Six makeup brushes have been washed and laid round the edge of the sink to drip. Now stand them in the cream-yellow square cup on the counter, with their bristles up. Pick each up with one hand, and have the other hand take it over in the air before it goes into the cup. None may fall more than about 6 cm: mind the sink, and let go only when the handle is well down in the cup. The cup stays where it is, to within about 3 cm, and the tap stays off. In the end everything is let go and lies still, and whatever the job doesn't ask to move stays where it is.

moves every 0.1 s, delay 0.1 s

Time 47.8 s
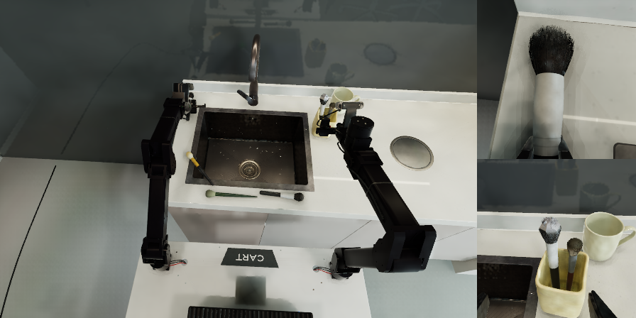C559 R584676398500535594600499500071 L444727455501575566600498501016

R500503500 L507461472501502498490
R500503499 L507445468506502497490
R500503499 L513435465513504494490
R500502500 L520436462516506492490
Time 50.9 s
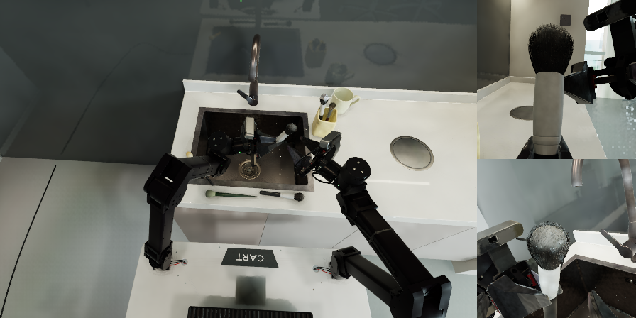C559 R542664362431497572568530567071 L533672370597475497496496400016

R500497500 L500496500
R500497500 L500497500
R500497500 L500498500
R500498501 L500498500
R501498501 L500498500
L500498500
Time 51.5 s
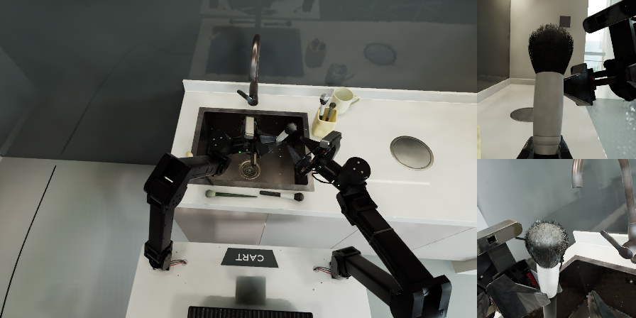C559 R542664362431496572568530567071 L533671370597474496496497400016

L499498500
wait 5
R496499504500500500492
R492499508500499500492
R485499515500499500484
R479499521501498500484
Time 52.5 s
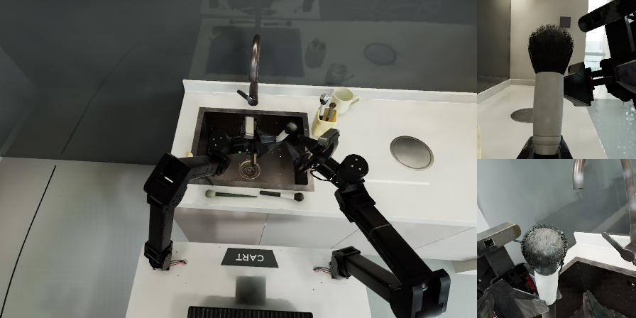C559 R541663364430496572568530567064 L533671370596474497496498400016

R483499518501499500484
R488498513501499500484
R495497506501500500484
R498499502500500500484
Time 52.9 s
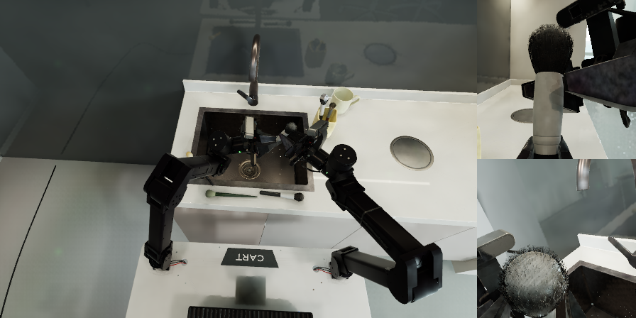C559 R534663371429496570566530569037 L533671370596474497496498400016

R500500500500500500484
R500500500500500500484
R500501500500500500486
R500501500500500500487
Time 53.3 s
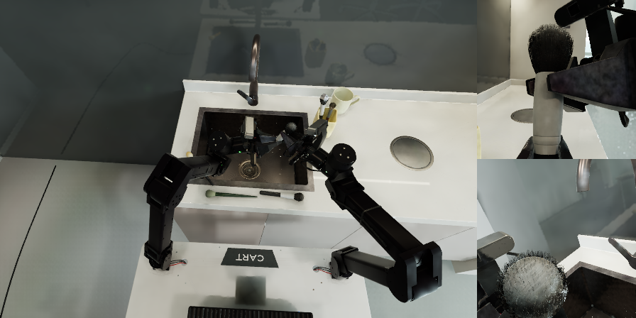C559 R534663372429496570566530569020 L533671370596474497496498400016

R500501500500500500492
R500501500500500500481 L499500500500500500528
R500501500500500500481 L498501500500500500528
R500501500500500500481 L488504501500499500522
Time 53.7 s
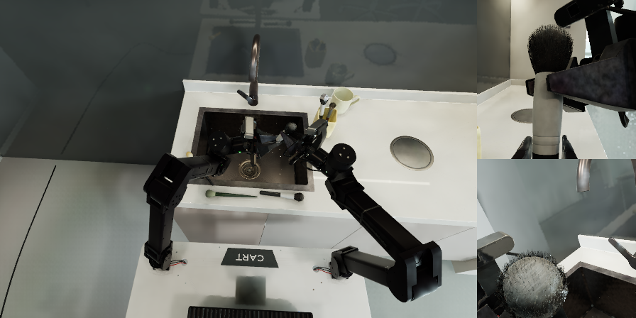C559 R534663372429496570566530569019 L533671370596474497496498400031

L479507503499498501500
R502501501500501499490 L467512505497493503500
R503500503 L460516504495489505500
R512498513499506497490 L465520502492485509500
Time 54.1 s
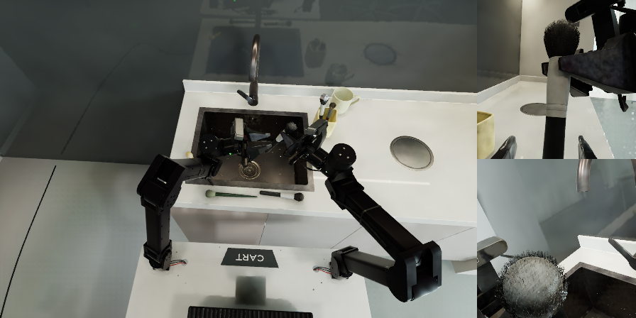C559 R534663372429496570566530569019 L523674371597476504503495400043

R521495522498511496490 L472524501489483513500
R536493536497517493490 L487526495488486518500
R546492545496521490490 L498527491488489521500
R552493549495524488490 L506526487489493524500
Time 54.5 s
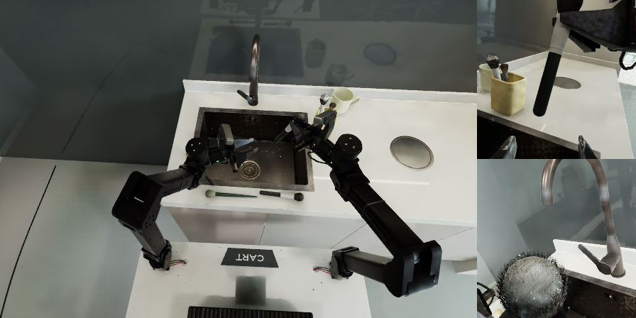C559 R542660379437500578575528560019 L513679371597491524523487403043

R554494550494524487490 L509526485489497526500
R555496551493524487490 L511524484491501528500
R555497550493524486490 L512524482492503530500
R552500548492522487490 L513524479493506533500
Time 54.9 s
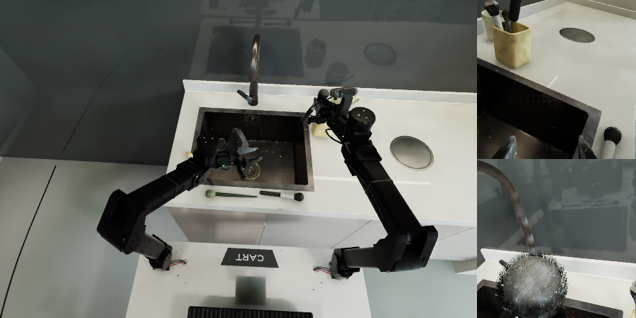C559 R563656399466512593593518532019 L516685366593523529533486407043

R550502546492521487490 L513524477494509535500
R541513538492516489490 L513527475494513538500
R532521531493513491490 L513530474494516540500
R519530521496507495490 L514531474495520541500
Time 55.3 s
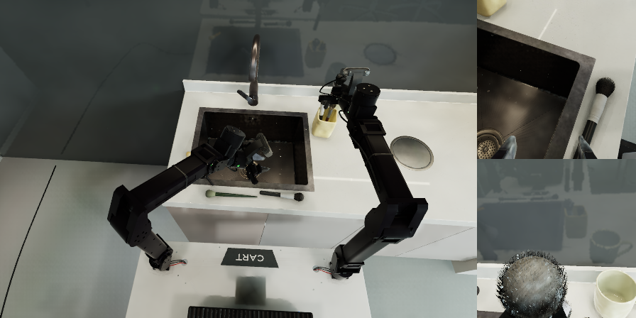C559 R584658419497525597600504502019 L524691358573566517525497403043

R511534514498504497490 L515533474496523542500
R504533508 L513535476496523537500
R501533504 L510536478495521531500
R501532502 L506528485496515521500
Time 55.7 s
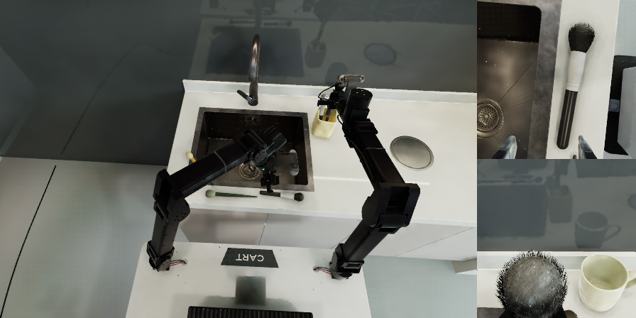C559 R588673424502530595600501497019 L532702350537593501497502400043

R501532501500501499490 L503521491497509513500
R501532501499501499490 L500510494498505506500
R501533501499500499490 L499505496498502503500
R500531503497500499490 L498503496497501502500
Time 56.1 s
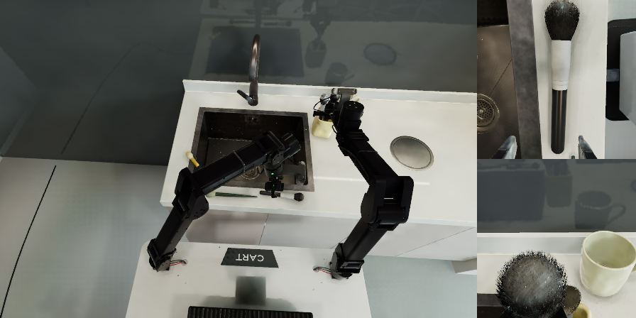C559 R588685424503531595600501497019 L534708348523597498487501401043

R500528504496500499490 L499503496497501501500
R500521505495500499490 L499503495497501501500
R500518505494500498490 L499503495497501501500
R500511504495500498490 L499503496497500501500
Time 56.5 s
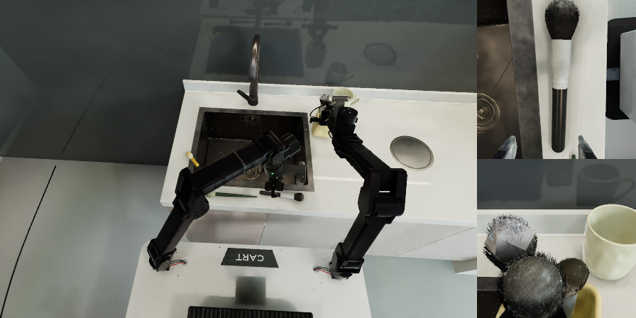C559 R588697425503537593600500497019 L534708348523597498486501401043

R500509502495500499490 L499503496497500501500
R499508500496500499490 L499503495497500501500
R499508498497500500490 L499503495
R499508497497499500490 L499503496497501501500
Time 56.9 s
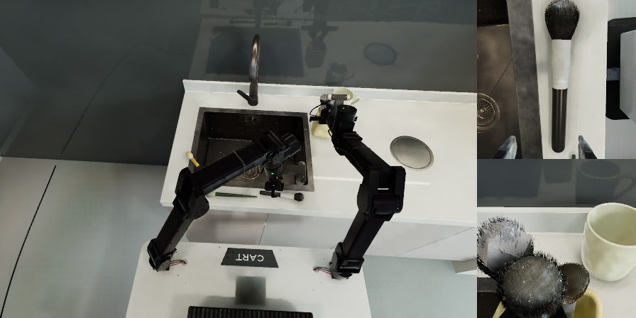C559 R588698427504539592600499496019 L534708348523597498486501401043

R499508498497499500490 L499503496497501501500
R500508498497500500490 L499503495
R499508497497500500490 L499504495497500501500
R500508497497500499490 L499504496
R499507498497500499490 L499503496
R499508498497499500490 L499503496
R499508497497499500490 L499503496
R500508497497500500490 L499503496
R499508498497500500490 L499503496
R500508498497500500490 L499503496
R499507497497500499490 L499503496
R499507497497500499490 L499503496
R499508498497499500490 L499503496
R499508498497499500490 L500503496
R500507497497500500490 L500503496
R499508497497500500490 L500503496
R500508498497500500490 L499502496
R500508498497499500490 L499502496
R500508497497499499490 L500502497
R499507497497499500490 L500502497
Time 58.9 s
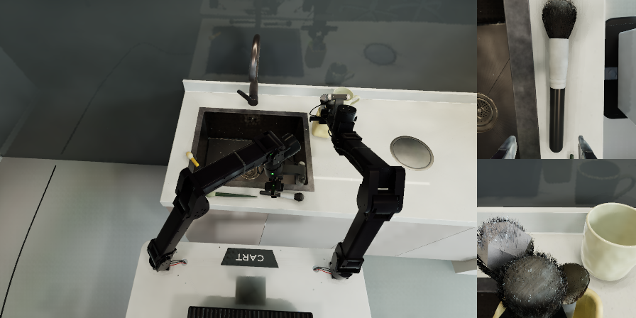C559 R588698427504539592600499496019 L534708348522597497486500401043

R499508498497500500490 L500502497
R499508498497500500490 L500502497
R500508497497500500514 L501506497
R499508497497499500513 L502511496
R500505494497499499510 L506522496
R500500492 L509529495499501500500
R499491480 L511533495
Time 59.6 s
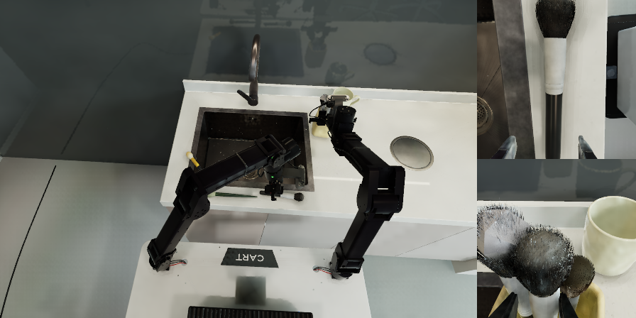C559 R588700426504541591600499497031 L534714347521598496486499401043

R499482470 L511535495
R497470459501499500500 L508529497
R494464451502499501500 L507522499
R492462452502498501500 L505514500
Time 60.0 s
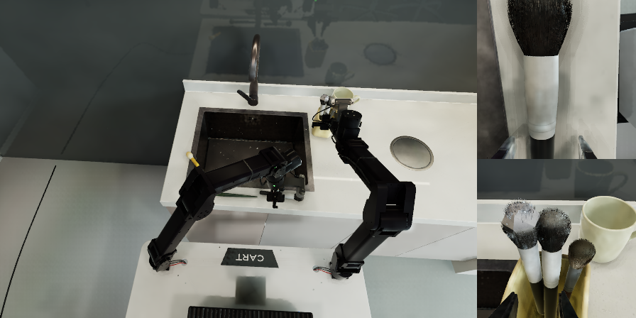C559 R588693416504541591600498497031 L537725345520598495485498401043

R492464457502498501500 L503510499
R494477469 L501508498
R496486479499499500500 L500508498
R498497489 L500507498
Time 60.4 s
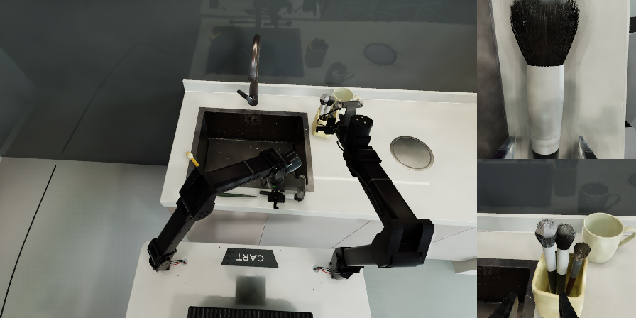C559 R584677400501535594600499500031 L538727345522597496485499401043

R499501495 L500507498
R499504498 L500508498
R499503498 L500508498
R500503498 L500507498
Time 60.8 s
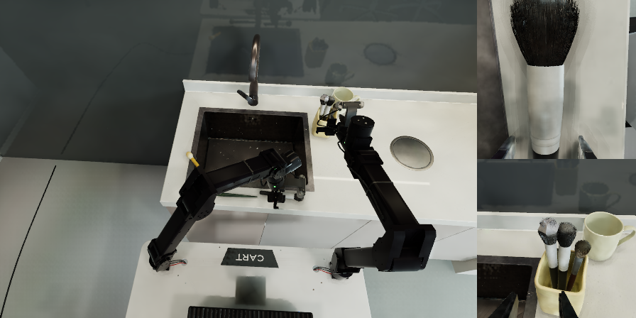C559 R584676398500536593600499500031 L538727345522597496485499401043

R500502498 L500507498
R500502498 L500508498
R500502498 L500508498
R500502498 L500507498
R500502498 L500507498
R500502498 L500508498
R500502499 L500507498
L500507498
L500508498
L500507498
R500500499500500500540 L500506498499501501460
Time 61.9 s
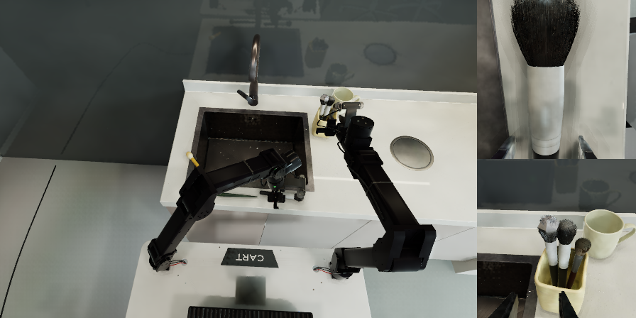C559 R584677398500536593600499500031 L538727345522597496485499401043

R500500499500500500540 L499505498499501501460
R500500500500500500525 L498504495498501501471
R500499500500500500507 L497503495498500502484
L497503495498500502484
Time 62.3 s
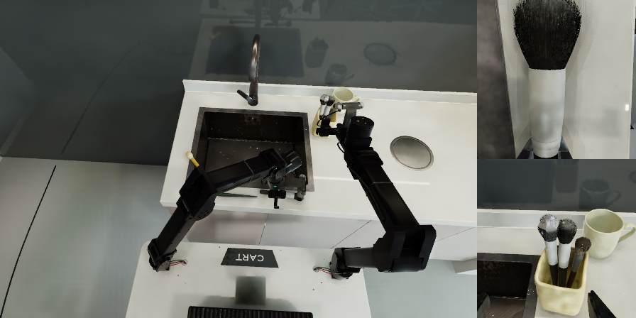C559 R584677398500537593600499500070 L539727346523597497485501401016

L497502495498501502484
L494494495
L492486495
L488468501498498497490
L484452508499495492490
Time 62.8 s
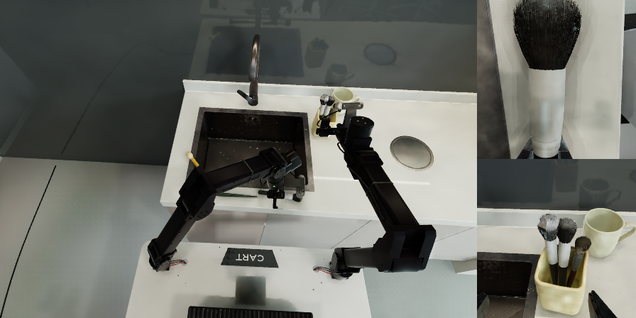C559 R584677398500537593600499500071 L537725345521598495485498401016

R500499500 L482442516500490481490
R499499499501499501500 L482441520500487474490
R494496492501496501500 L491444523500485465490
R489493485502493502500 L499447525500484459490
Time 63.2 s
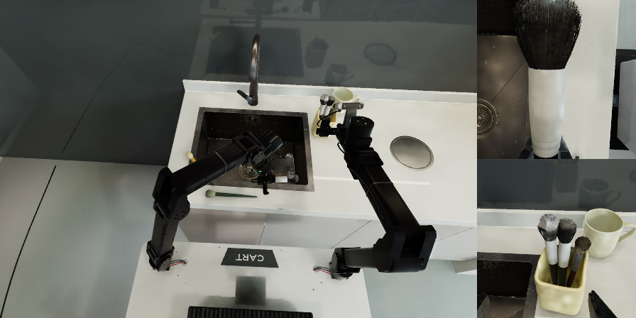C559 R584676397500536593600499500071 L529704352545589500500500400016

R479490474503487504500 L507452523501488456490
R472490466503482505500 L511454521502492455490
R466488460503479505500 L513457519502498457490
R464487458503478505500 L513459518503501460490
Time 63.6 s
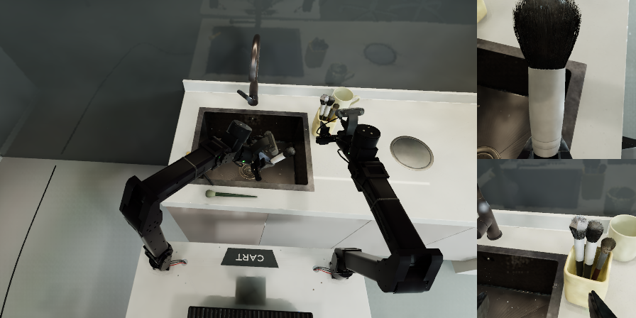C559 R576671387483531594599504517071 L529690361583555510516495401016

R462488458503477505500 L513461515505506463490
R461489458503477504500 L513462513507508466490
R458490461503477504500 L511468510507511472490
R456490465503478504500 L508474507507511477490
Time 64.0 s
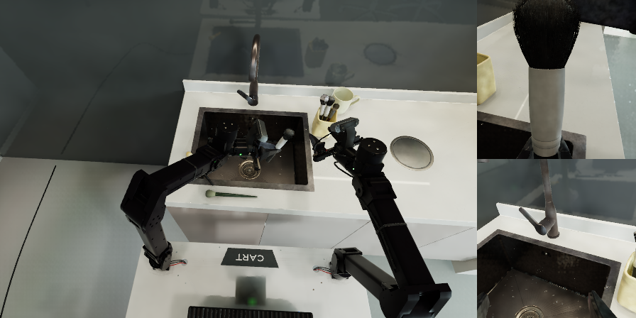C559 R561664371455523586589508544071 L534679368599514507508492401016

R459493474502481503500 L505480503506510484490
R463496482502484503500 L503484502506507489490
R473499492501490502500 L501489500504504494490
R481499498501494502500 L500494499502502497490
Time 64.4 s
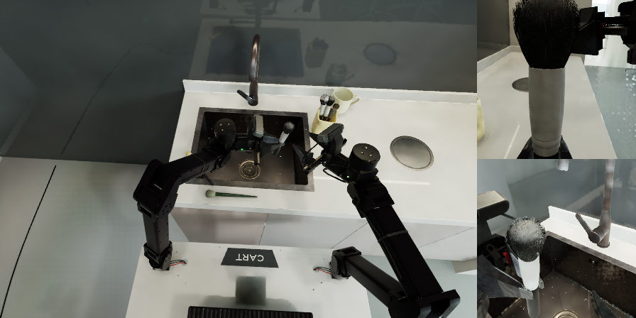C559 R546661362436518575577509564071 L536673370600495497497496400016

R491500501501497501500 L500496500
R497500502 L500497500
R498501501 L500497501
R498502501 L500497501
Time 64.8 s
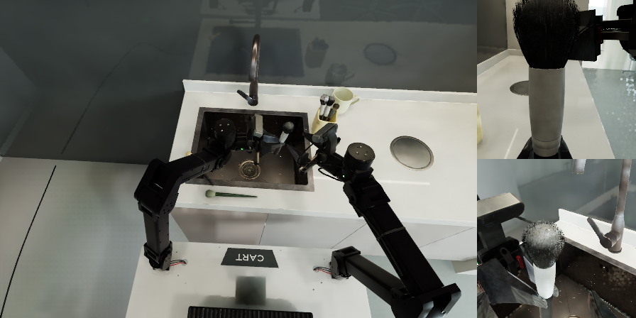C559 R542661362433517572574509567071 L536673369600494496495497400016

R499502501 L500497500
R499502501 L500498500
R499502501 L501498500
R499502501 L501498500
R499502501 L500498501
L500498501
L500497500
L500497500
L500498500
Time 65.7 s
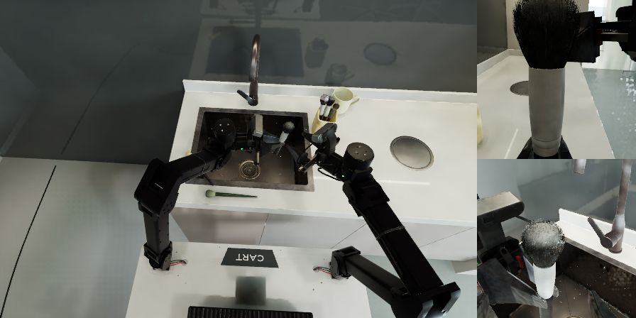C559 R542661363433517572574509567071 L536673369600494496495497400016

L500498500
L500497500
L500497500
L500498500
L500498500
L500497500
L500498500
L500498500
L500498500
L501498500
L501498500
hold
L500498501
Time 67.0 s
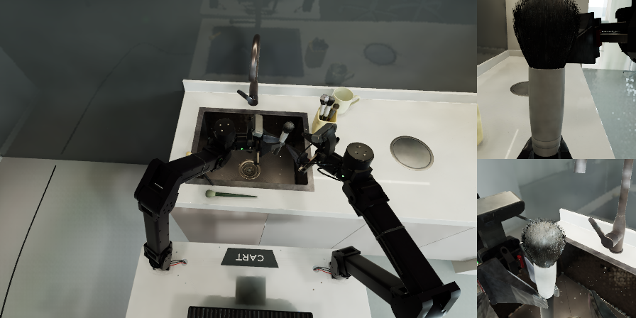C559 R542661363433517572574509567071 L536673369600493496495497400016

R496500504500500500492 L500498501
R492501507500499500492
R485501515500499500484
R480500521501498500484
R483499519501499501484
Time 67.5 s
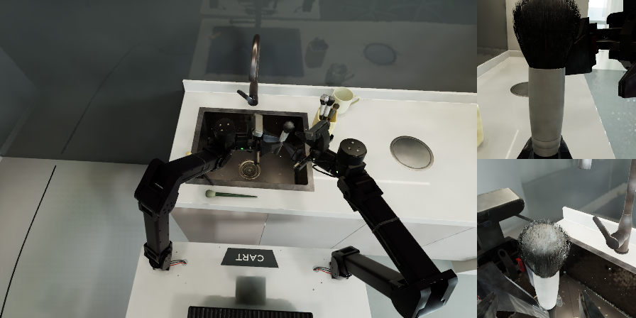C559 R538663367431518570572510569055 L536672370600493496495497400016

R488498513501500501484
R494495507501500501484
R499495503501501500484
R500496501501501500484
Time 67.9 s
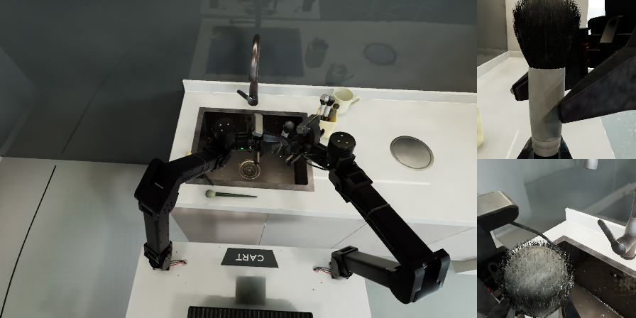C559 R533664371430518569571510570031 L536672370600493495495498400016

R500497500501501500484
R500497500501500500486
R500497499501500500487
R500497499500500501492
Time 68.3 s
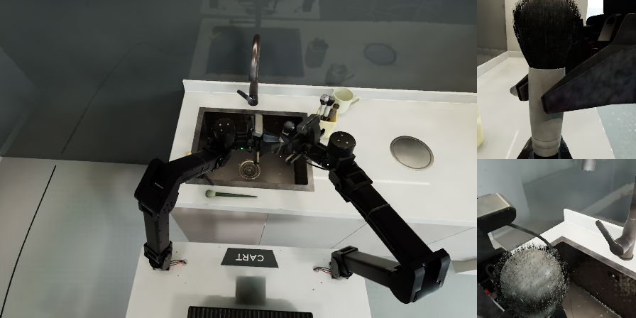C559 R534664371431518570572510569020 L536672369600493495495498400016

R500497499500500501492
R500497499501500500492
R500497499
R500497499
R500497499
R500497499
R500498500
hold
hold
R500498500
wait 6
L499501500500499500526
L497501500500499500526
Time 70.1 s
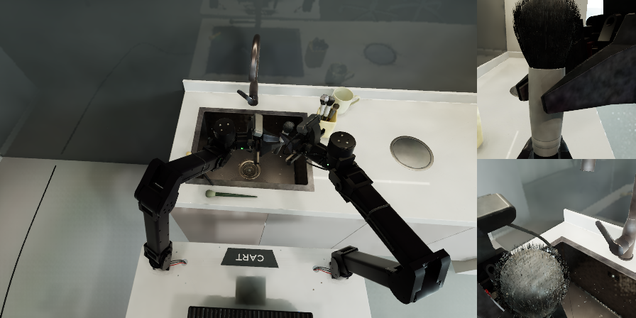C559 R534663371431518570572510569020 L536672370600493495495498400019

L487501501500499500519
R499501500500500500481 L477500500500500500500
R501501501 L461500503496495501500
R503500503 L450502504491491502500
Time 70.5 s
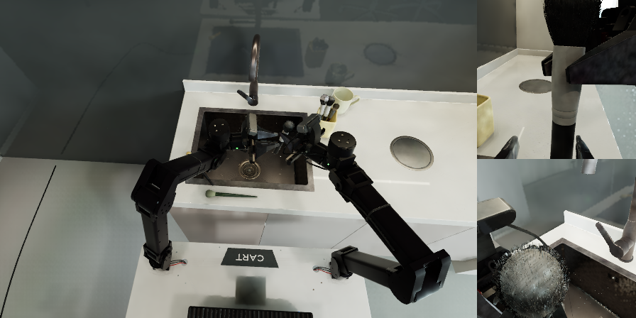C559 R533663371430517570572509569020 L531674372600493500500496400040

R513498512499505499490 L445506507481485504500
R522497521499510499490 L444511508473481505500
R537497534498517497490 L450516506466479506500
R548496543497521496490 L455519503461478507500
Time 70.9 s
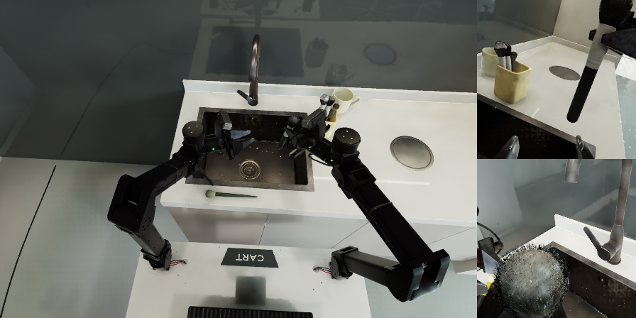C559 R539660376436517575576509564020 L508676377596503527526471408040

R555495548496523496490 L461521500458478508500
R557495549496523496490 L464523497456478508500
R558497549496524495490 L468522495457478509500
R558498549496524495490 L469522492457478510500
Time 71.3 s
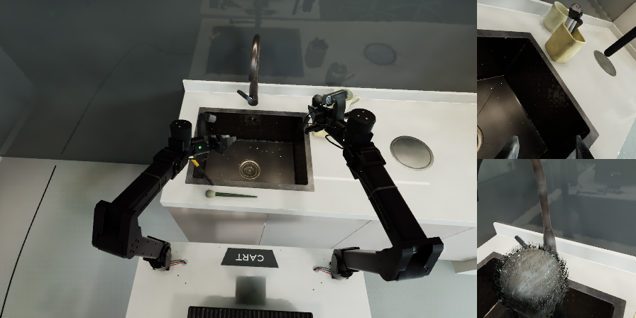C559 R560656394461521590592507538020 L492682380582534546557438446040

R557500548496523496490 L470522490458477512500
R555502547496523496490 L471523489459476513500
R546511541496519496490 L471526487459476516500
R539519535497516497490 L471527486460476518500
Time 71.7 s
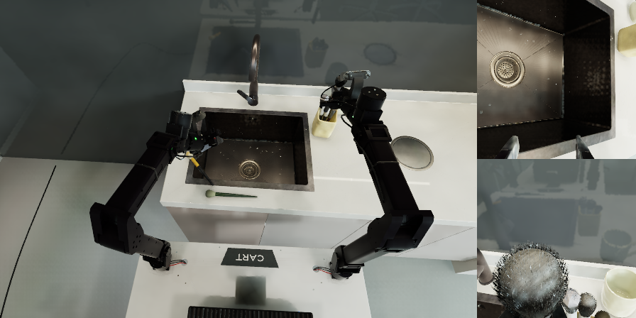C559 R582655413490525596599502510020 L480688379556571543578438501040

R526529526498511498490 L470530484462476521500
R516533519499507499490 L469532483463477523500
R509536511500504499490 L473532484469481522500
R505538506 L476532485474484520500
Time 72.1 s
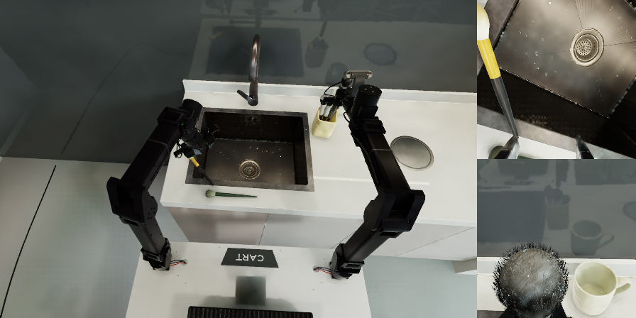C559 R591666422502528596600500498020 L468699377519597517584475547040

R503537503 L485524488483489514500
R503536502500501499490 L491518490489493509500
R503536501499501498490 L497508493494497503500
R503537501498501498490 L500503495496499500500
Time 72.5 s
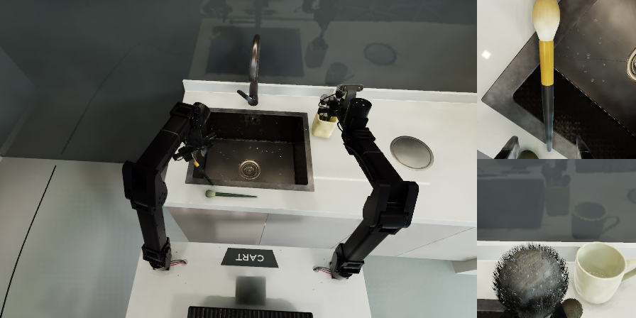C559 R590681422502529596600500498020 L462708375499600500580500560040

R504535502496501499490 L502500495
R505532503496501499490 L502500495
R505526504495501500490 L502500495
R505522504495501502490 L502500495
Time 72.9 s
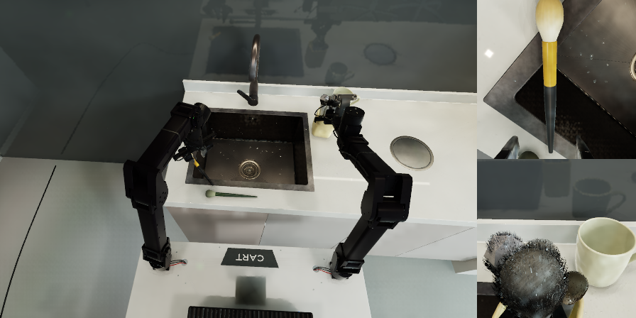C559 R591693423502534594600499498020 L462708375499600500580501560040

R505516503496501502490 L502500496
R503511502497501502490 L502500496
R502507500 L502500495
R502504499 L502501495
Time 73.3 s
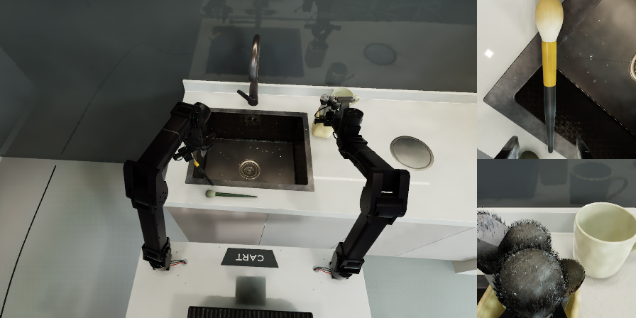C559 R592698424503537593600500497020 L462708375499600500580501560040

R501504499 L502501495
R501504499 L502501495
R502504499 L502501495
R502504499 L502501495
R501504499 L502500496
R501504499 L502500497
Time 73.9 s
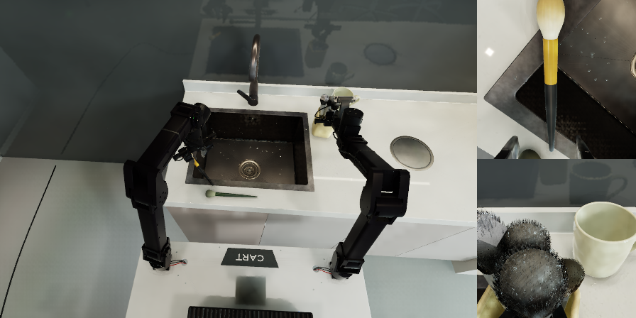C559 R592698424503537593600501497020 L462708374499600498580502560040

R501503499
R501503500
R501502500
hold
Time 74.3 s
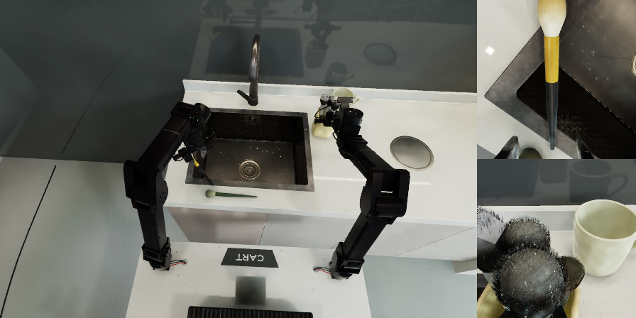C559 R592698424503538593600501497020 L462708374499600498580502560040

hold
hold
R500501500499500500514 L500504500
R500501500500500500513 L500509501
R500498497500500500510 L500519503
